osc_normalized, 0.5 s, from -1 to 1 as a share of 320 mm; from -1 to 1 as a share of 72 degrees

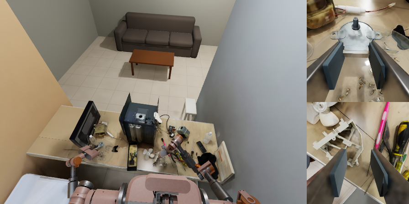R 390 -35 149, 20 9 -98, 58 -81 5, 29. L 428 558 71, 70 -30 -64, -39 -92 0, 29. Camera -68 56 1307, 66 3 -75, 7 -100 2

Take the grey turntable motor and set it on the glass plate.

[0.000, 0.000, 0.000, 0.000, 0.000, 0.000, 0.28, 0.004, 0.037, -0.122, -0.001, 0.004, 0.041, -0.24]
